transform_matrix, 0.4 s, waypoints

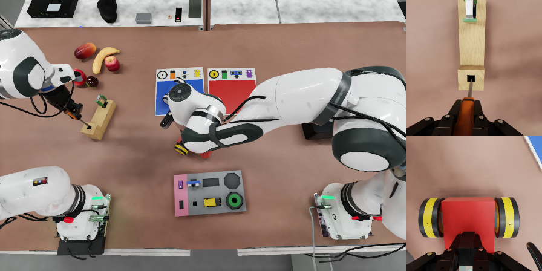R 257 82 70, -4 -3 -100, 87 -49 -2, 19. L 319 545 190, -16 5 -99, -25 -97 -1, 21. Camera -56 18 936, 36 1 -93, 0 -100 -2
right matrix: 0.485 0.873 -0.044 0.257 0.873 -0.486 -0.028 0.082 -0.046 -0.025 -0.999 0.070; gripper: 0.019
left matrix: 0.955 -0.247 -0.164 0.319 -0.242 -0.969 0.050 0.545 -0.172 -0.008 -0.985 0.190; gripper: 0.021

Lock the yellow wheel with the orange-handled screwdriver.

right matrix: 0.480 0.876 -0.047 0.258 0.876 -0.482 -0.030 0.082 -0.049 -0.026 -0.998 0.070; gripper: 0.000
left matrix: 0.954 -0.251 -0.165 0.318 -0.246 -0.968 0.051 0.546 -0.173 -0.008 -0.985 0.188; gripper: 0.000
